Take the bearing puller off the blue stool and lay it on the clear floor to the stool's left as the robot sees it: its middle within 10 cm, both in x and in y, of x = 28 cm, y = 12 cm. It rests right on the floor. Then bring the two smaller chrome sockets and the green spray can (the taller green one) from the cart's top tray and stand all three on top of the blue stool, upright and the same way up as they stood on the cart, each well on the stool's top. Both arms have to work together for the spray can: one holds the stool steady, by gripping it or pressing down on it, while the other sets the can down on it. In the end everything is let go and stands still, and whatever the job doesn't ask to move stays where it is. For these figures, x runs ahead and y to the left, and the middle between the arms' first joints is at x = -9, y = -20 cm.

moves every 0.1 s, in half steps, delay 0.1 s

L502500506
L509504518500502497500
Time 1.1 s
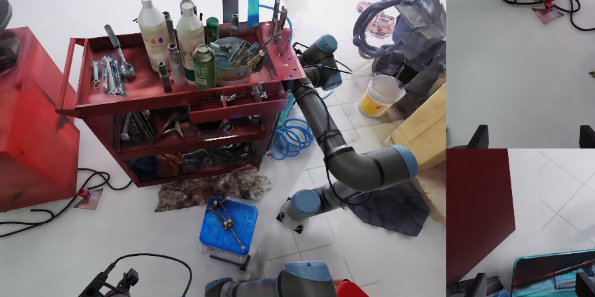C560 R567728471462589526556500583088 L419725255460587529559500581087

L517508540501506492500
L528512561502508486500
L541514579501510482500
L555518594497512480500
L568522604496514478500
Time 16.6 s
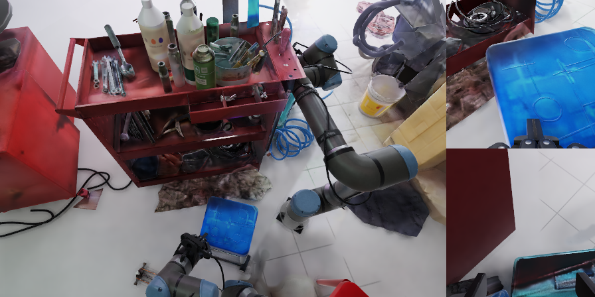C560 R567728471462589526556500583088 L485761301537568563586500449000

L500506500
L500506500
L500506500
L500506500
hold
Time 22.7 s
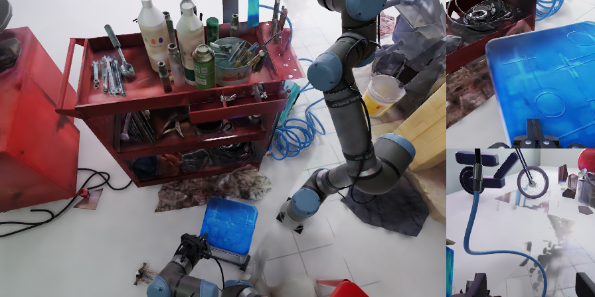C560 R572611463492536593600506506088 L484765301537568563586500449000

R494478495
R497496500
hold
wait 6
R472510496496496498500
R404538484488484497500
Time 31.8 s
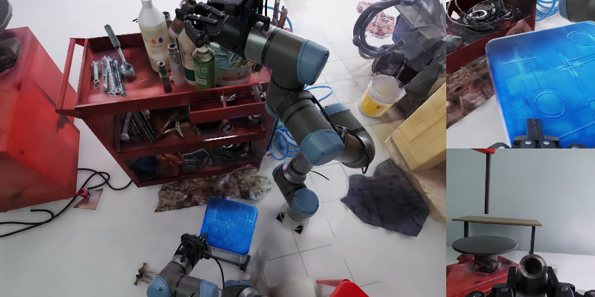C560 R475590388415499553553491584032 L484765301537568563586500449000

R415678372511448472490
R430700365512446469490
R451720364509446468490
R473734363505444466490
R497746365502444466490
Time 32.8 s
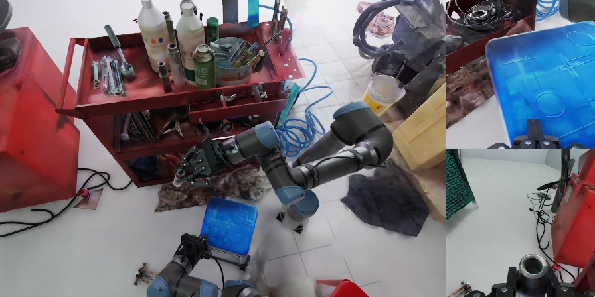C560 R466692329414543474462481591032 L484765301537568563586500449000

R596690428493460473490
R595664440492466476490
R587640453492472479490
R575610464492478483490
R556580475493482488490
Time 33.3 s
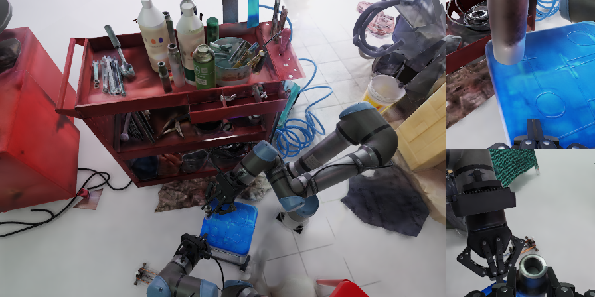C560 R487732314435556449436496577032 L484765301537568563586500449000

R535546487497490492490
R515520494
R504506499
hold
hold
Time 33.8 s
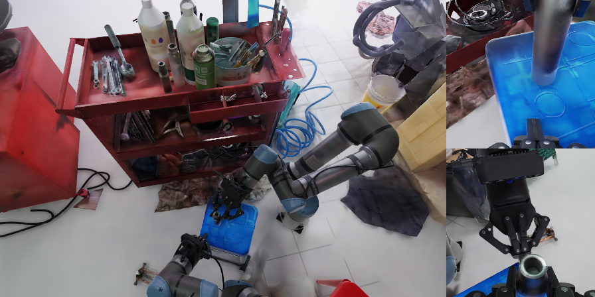C560 R493740311441558444431501573032 L484765301537568563586500449000

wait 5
R500502500
R500504500
R500506500
hold
R500504500
hold
R500504500
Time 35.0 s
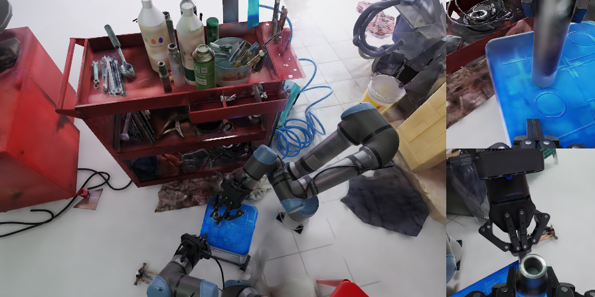C560 R493741311441558444431501573032 L484765301537568563586500449000

R499502498
R499504498
R500504500
R500506500
hold
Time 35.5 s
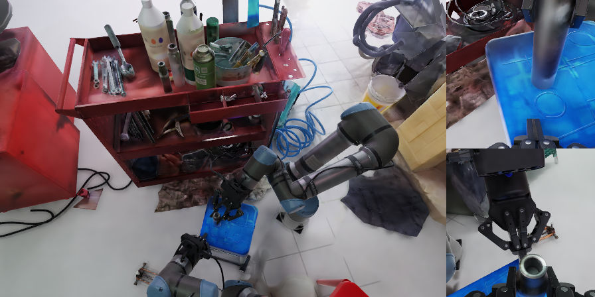C560 R493742311441558444431501573032 L484765301537568563586500449000

hold
R500504500
R500504500
R500506500
R500500500
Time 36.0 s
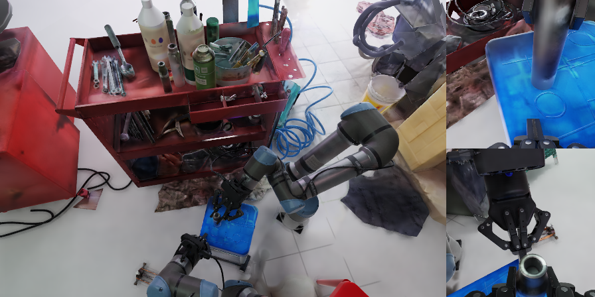C560 R493742311441558443431501573032 L484765301537568563586500449000

hold
R500498500
hold
R500498500500500500523
R500498500498500501523
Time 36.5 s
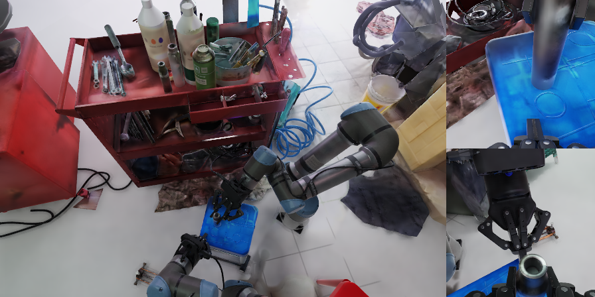C560 R493742311441558444431501573032 L484765301537568563586500449000

R500498500498500501523
R500500500500500500516
hold
hold
hold
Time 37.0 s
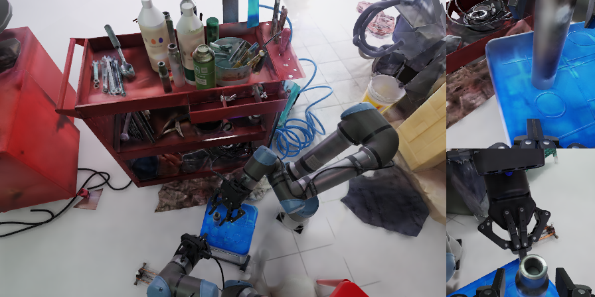C560 R493743311441558444431501573054 L484765301537568563586500449000

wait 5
R510478510
R521456522
R528420524502508499500
R526400518505514496500
R513382500510526493500
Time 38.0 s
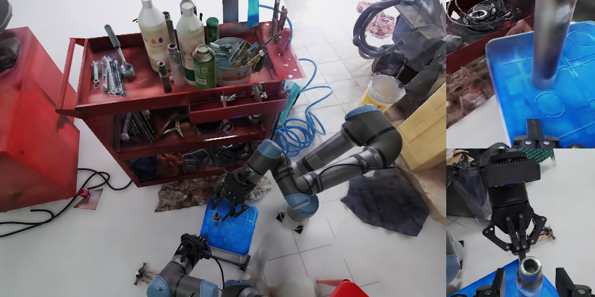C560 R496733314440559445433501574054 L484765301537568563586500449000

R502382489512534489500
R496380478513538488500
R497382480513538488500
R496380478513538488500
R496382478513538488500
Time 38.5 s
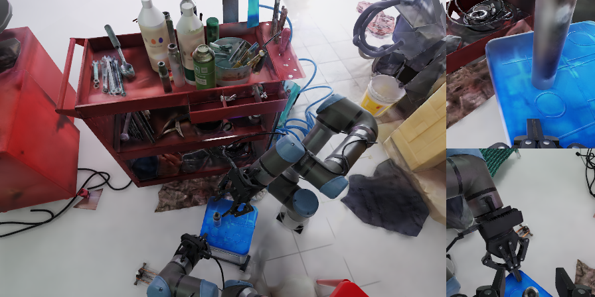C560 R497705311434568469455498589054 L484765301537568563586500449000

R493382478513538488500
R496382478513538488500
R494394479513534490500
R497408482511530492500
R497450490506516495500
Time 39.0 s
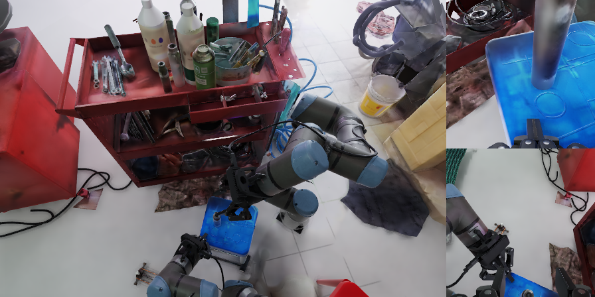C560 R496678307436576495483491598054 L484765301537568563586500449000

R499480496503508498500
hold
hold
hold
hold
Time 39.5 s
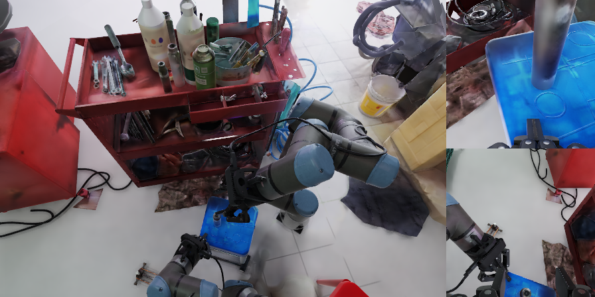C560 R496674306437577501488489599054 L484765301537568563586500449000

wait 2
R492494509500506500500
R469474535501522504500
R438448578501546512500
R414422619504566519500
R405406653506580525500
R405394678507588530500
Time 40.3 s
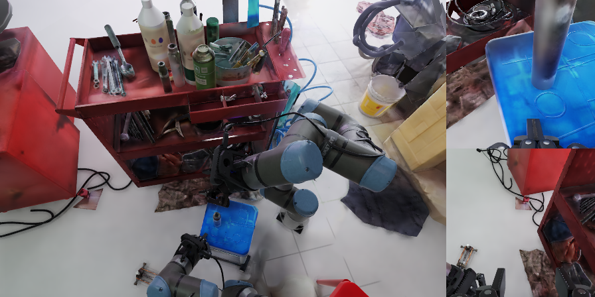C560 R484663322434572522519488597054 L484765301537568563586500449000

R414392693508590534500
R430396697512586536500
R448408688515576536500
R466420665514564532500
R479440630512548526500
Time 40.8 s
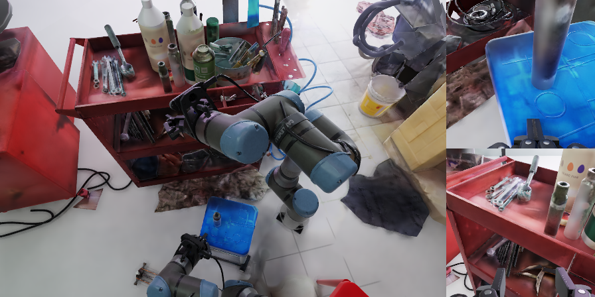C560 R468640365448551569578495563054 L484765301537568563586500449000

R489462583509530516500
R496486538505512506500
R499496508
hold
hold
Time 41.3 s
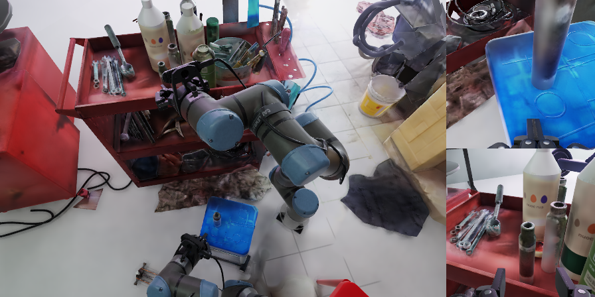C560 R465633379457542580588500548054 L484765301537568563586500449000

hold
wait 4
R494504509500502500500
R488508521
R484512529500504500500
R488510521
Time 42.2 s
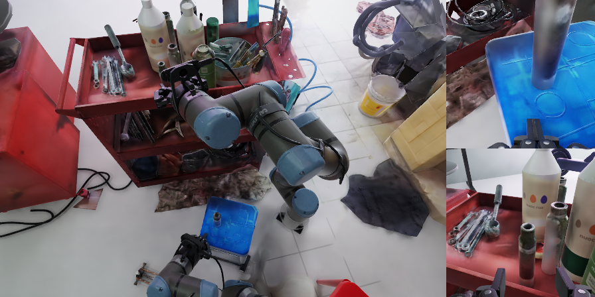C560 R464634381457542580588500547054 L484765301537568563586500449000

R490508520500504500494
R487510522500504500494
R486512528500504500494
R487510522
R490510523500502500500
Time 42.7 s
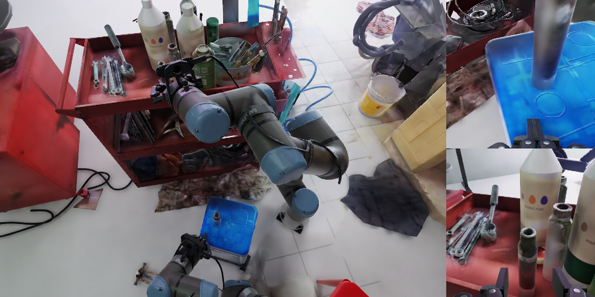C560 R461637386459542581590501545048 L484765301537568563586500449000

R489510526
R489512528500504500500
R491510524
R491510524
R488514524
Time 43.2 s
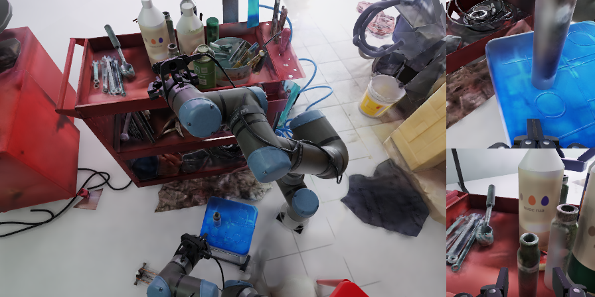C560 R458639391461542582590501543048 L484765301537568563586500449000

R489514528
R492510523
R491510524
R491510524
R490514530
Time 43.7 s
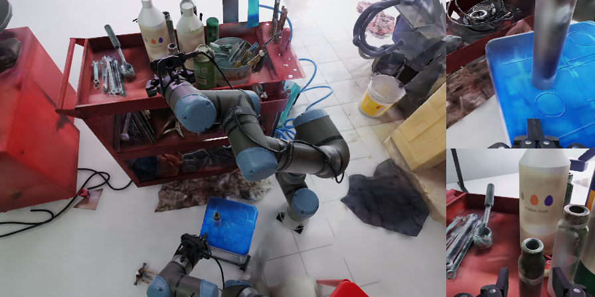C560 R455642396461542582590501543048 L484765301537568563586500449000

R494510525
R496506515500500500460
R501502504500500500460
R501500502500500500460
R501500502500500500470
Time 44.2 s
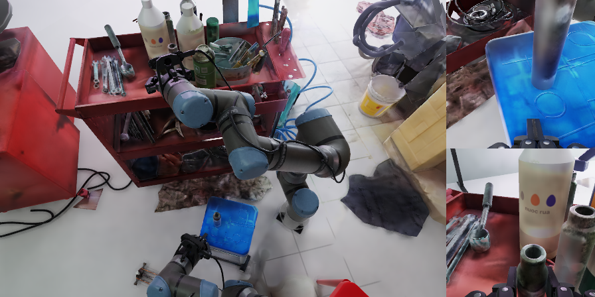C560 R454644400461542582590501543030 L484765301537568563586500449000

R501500502500500500472
R501500502500500500472
R501500502500500500472
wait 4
R500478500
R500458500
R499436498
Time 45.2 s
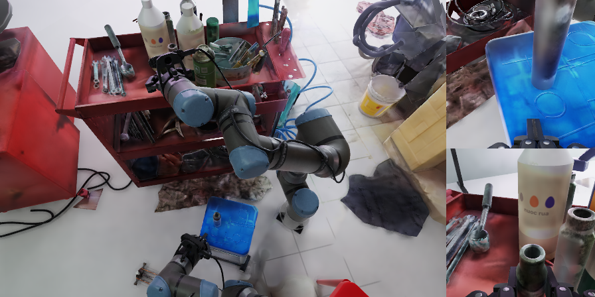C560 R454641400461542582590501543029 L484765301537568563586500449000

R497432500
R498428497498500501490
R497430492496500505490
R503440480495502516490
R506450468495504526490
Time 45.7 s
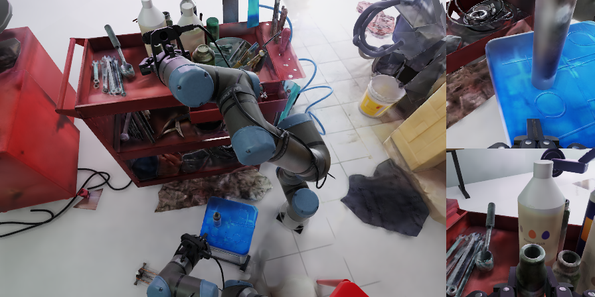C560 R454626399460543581590504543029 L484765301537568563586500449000

R523456468505508524490
R538454477515510516490
R529470489512508506490
R512486496505502504490
hold
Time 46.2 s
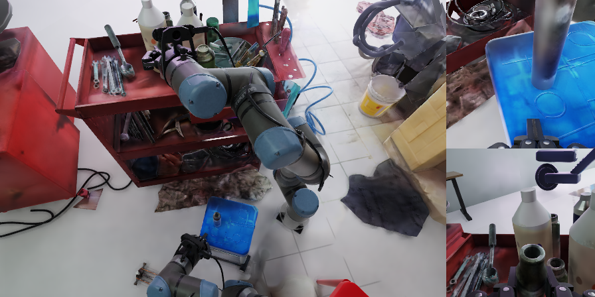C560 R459617394459533585591514538029 L484765301537568563586500449000

hold
hold
hold
hold
hold
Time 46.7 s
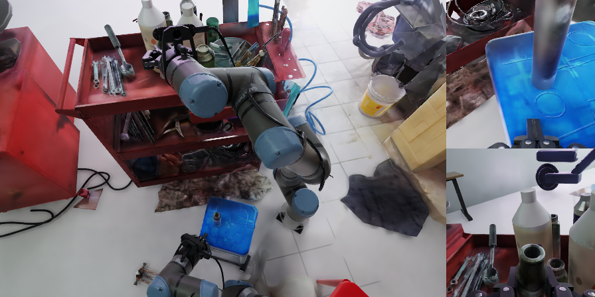C560 R459617394459533585591514539029 L484765301537568563586500449000

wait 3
R500510480499498498490
R502534429494488492490
R511570364489478486490
R538600317487470480490
R572618305491468474490
R604622318495468474490
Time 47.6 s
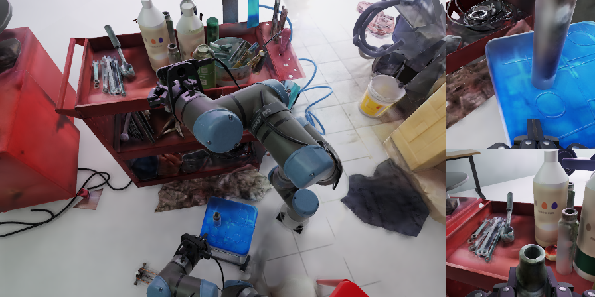C560 R463630369451542576586507551029 L484765301537568563586500449000

R621614355502474476490
R622596399506480481490
R600570440509486486490
R566542471507490492490
R530518490503496498490
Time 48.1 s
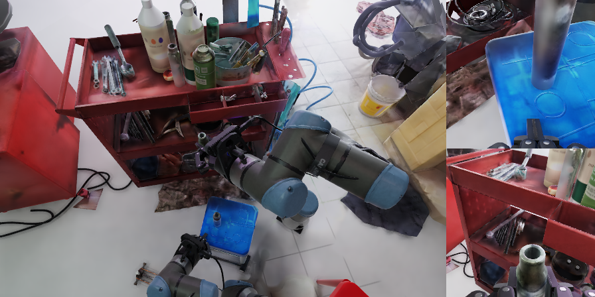C560 R487653342446549568575492565029 L484765301537568563586500449000

R509504498
hold
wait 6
R501512494499502498490
R503546478496510498490
R511596454492522496490
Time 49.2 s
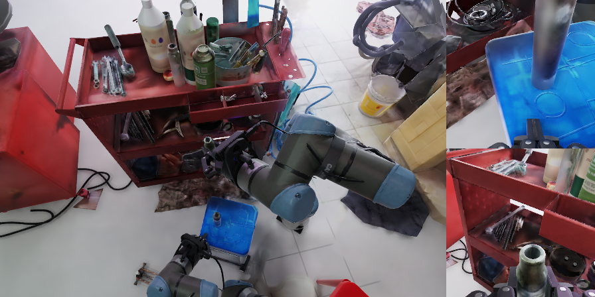C560 R490655340446549568575491565029 L484765301537568563586500449000

R523644438492534496490
R540680430492544496490
R558704434496552498490
R577716446498558501490
R591716462506560505490
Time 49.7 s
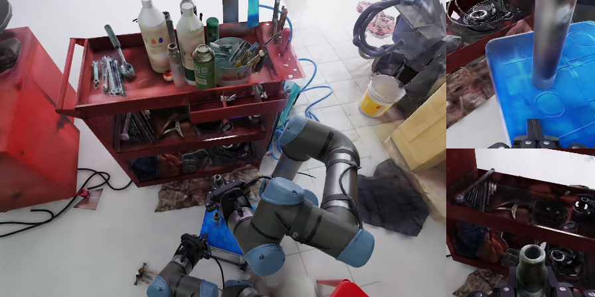C560 R499692327471554579592492539029 L484765301537568563586500449000

R602704479512560509490
R604680495516554511490
R595648507516546511490
R576610511514536509490
R549568509510522507490
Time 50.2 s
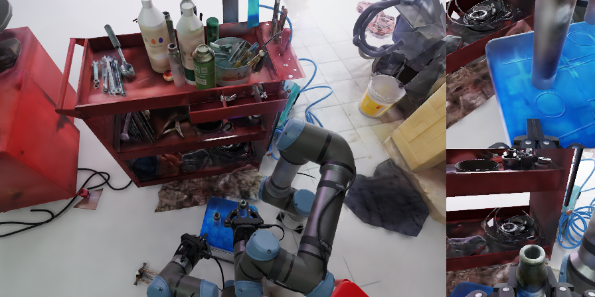C560 R521734324505545589600498496029 L484765301537568563586500449000

R522528503505510504490
R506506501
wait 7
R500502500
R500504500
R500506500
R500506500
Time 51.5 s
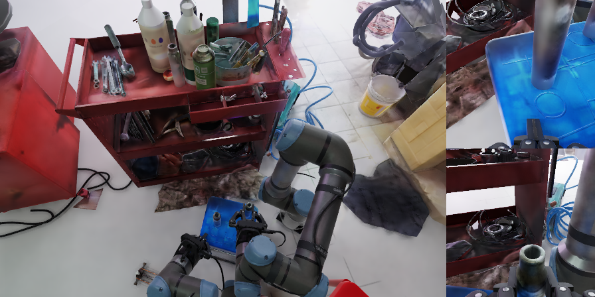C560 R525740325510543590599501489029 L484765301537568563586500449000

R500506500
R500506500
R500506500
R500506500
R500506500
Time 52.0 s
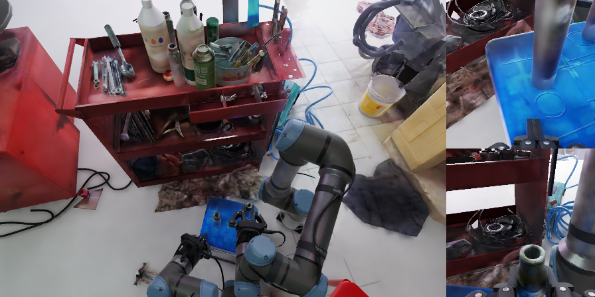C560 R525742325510543590599501489029 L484765301537568563586500449000

R500506500
R499506498
R499504498
R499504498
R500506500
